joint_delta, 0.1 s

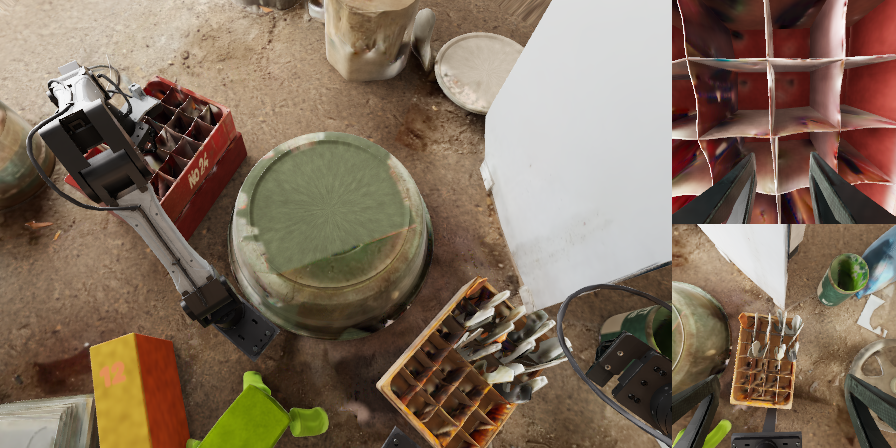R joints -14 76 99 -84 -6 -12, 272 -300 552, 50 -2 -87, -1 -100 2, 98. L joints 72 134 108 -58 10 61, 172 697 255, 19 6 -98, 18 -98 -2, 43. Camera 37 -4 1055, 30 23 -93, 61 -79 0

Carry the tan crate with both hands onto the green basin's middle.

L494422475451482490501
